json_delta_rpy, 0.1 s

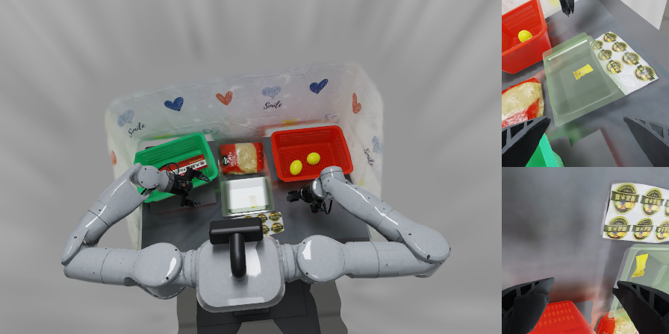R 301 -232 100, 16 37 -92, -17 92 34, 66. L 331 139 155, 2 -71 -71, -92 27 -29, 78. Camera -109 -36 1195, 46 -1 -89, -7 -100 -2

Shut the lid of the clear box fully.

{"right": {"grip": 0.85}, "left": {"position": {"x": 0.8, "y": 1.7, "z": 0.5}, "grip": 1.00}}
